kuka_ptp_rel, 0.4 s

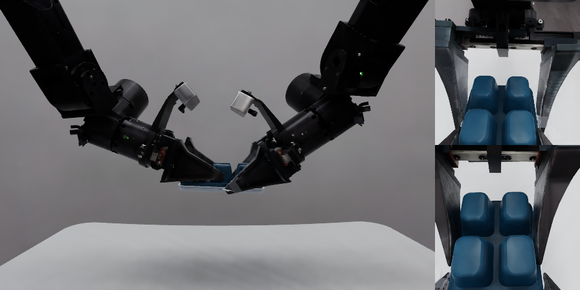R joints 23 114 66 -12 -49 -53, 351 -24 134, 2 83 -56, 100 -3 -2, 68. L joints -21 117 64 6 61 45, 352 4 150, -3 -93 -36, -100 2 2, 55. Camera -47 -2 204, 100 1 -4, 1 -100 -1

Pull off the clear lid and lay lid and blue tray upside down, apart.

R: PTP_REL {A1 -0.07, A2 1.44, A3 -0.73, A4 2.14, A5 -0.10, A6 -0.03}
R: GRIP(51.7)
L: PTP_REL {A1 -0.01, A2 0.00, A3 0.02, A4 -0.14, A5 0.09, A6 0.04}
L: GRIP(36.1)
